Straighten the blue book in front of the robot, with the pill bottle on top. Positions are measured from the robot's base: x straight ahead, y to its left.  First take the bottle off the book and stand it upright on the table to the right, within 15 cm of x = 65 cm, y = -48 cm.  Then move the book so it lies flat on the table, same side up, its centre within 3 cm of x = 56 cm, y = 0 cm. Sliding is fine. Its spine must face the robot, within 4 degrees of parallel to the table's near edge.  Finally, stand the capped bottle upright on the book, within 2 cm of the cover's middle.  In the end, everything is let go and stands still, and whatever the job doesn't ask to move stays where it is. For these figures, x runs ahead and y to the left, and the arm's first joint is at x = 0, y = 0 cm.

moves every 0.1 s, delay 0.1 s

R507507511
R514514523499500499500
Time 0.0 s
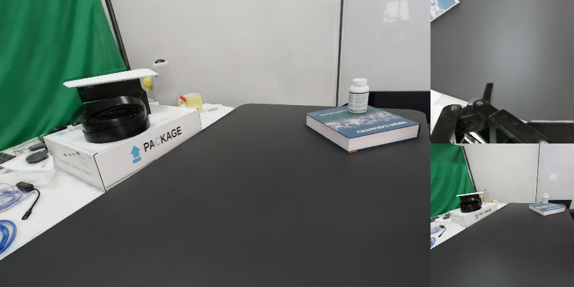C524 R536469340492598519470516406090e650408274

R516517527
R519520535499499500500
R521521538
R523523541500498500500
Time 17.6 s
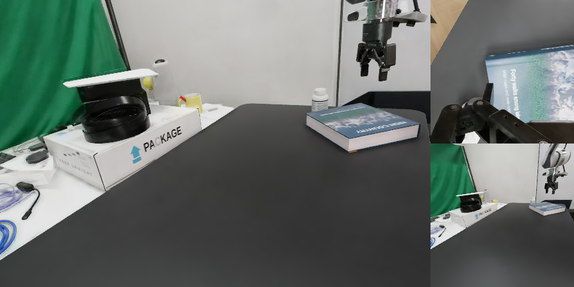C524 R617556454501600499507499400090e608430353

R527497461501493501500
R523496464501494502500
R519496468501494502500
R516496471502495502500
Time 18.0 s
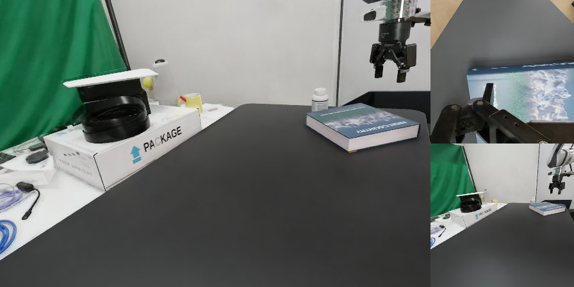C524 R624557447501600498513498401090e610426350

R514496474502495501500
R512496476502496501500
R510495477501496501500
R510495479501497502500
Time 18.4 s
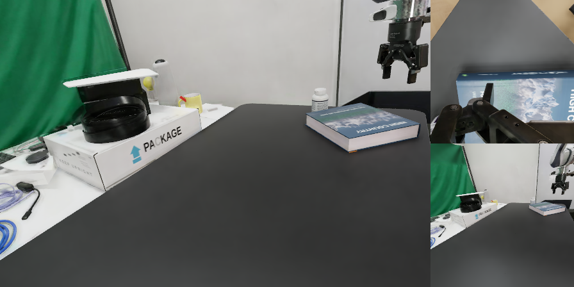C524 R628557444501600499516498401090e612424349

R510495479501497502500
R510495480502497502500
R508495481502497501500
R505495483502498501500
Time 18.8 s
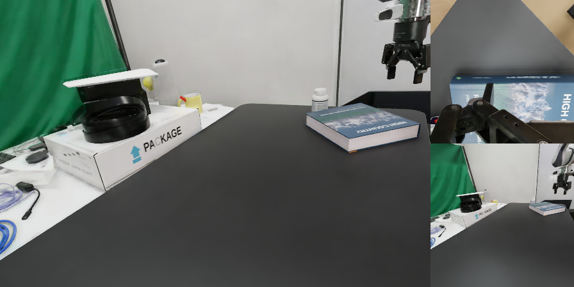C524 R630557442501600498518498402090e613423348

R503495485
R502495486
R502495487
R502495487
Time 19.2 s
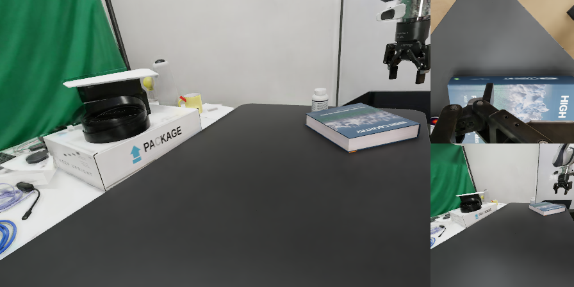C524 R630557441501600499518498402090e613422347

R502495487
R502495487
R502495487
R501496487
R501498488
R501500491
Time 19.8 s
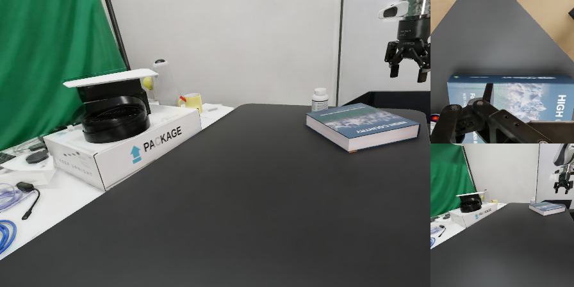C524 R630555439501600500519500402090e614421345

R502502494
R503504495
R504504495
R504504495
R504504495
R504504495
R504504495
R504504495
R504504495
R504504495
R504519494
R503534493
R504538493
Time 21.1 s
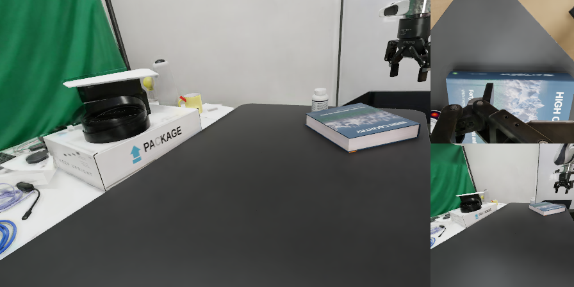C524 R629555439500600500520500402090e614420345

R500500500
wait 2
R500500501
R500500502
R500500502
R494496508
R489493512
R486491515
R483489518
R480487520
R478486522
R476485524
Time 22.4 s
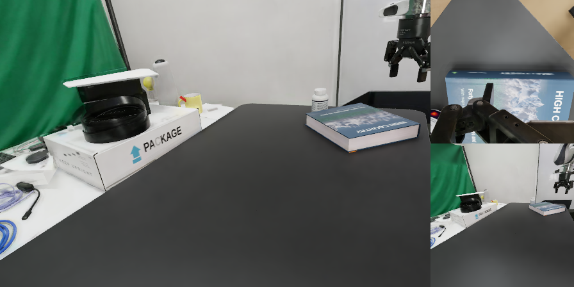C524 R629555439500600500519500402090e614420344

R475483526
R475482527
R476482528
R478483527
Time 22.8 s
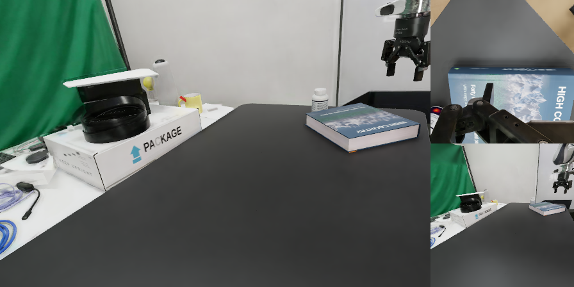C524 R627554440500600501519501402090e613420344

R480485525
R481487524
R482488523
R482488523
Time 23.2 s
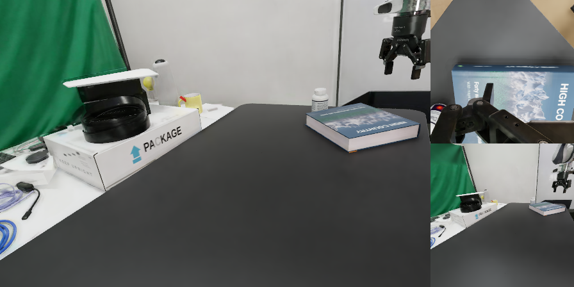C524 R626553441499600501519501402090e613420344

R482488522
R482488523
R482488522
R482488522
R482488522
R482488522
R482488522
R484489524
R489490524
R494491523
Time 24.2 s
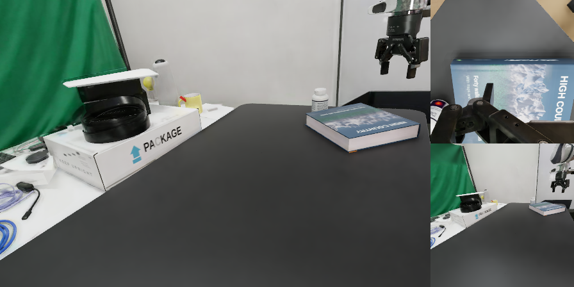C524 R622552441500600498518498402090e612421345

R498491521
R499490520
R499489520
R499490517
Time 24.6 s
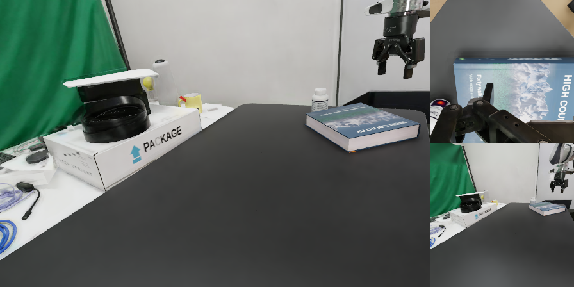C524 R622552444500600499519499402090e611421346

R499493512
R500498506
R501500503
R501501501
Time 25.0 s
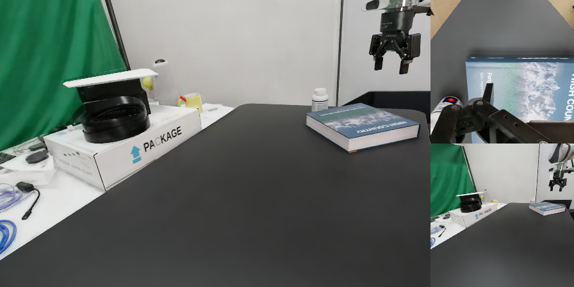C524 R621550446500600500519500402090e611422346

hold
hold
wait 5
R500503499499501501500e498502502
R503509494497501501500e491506504
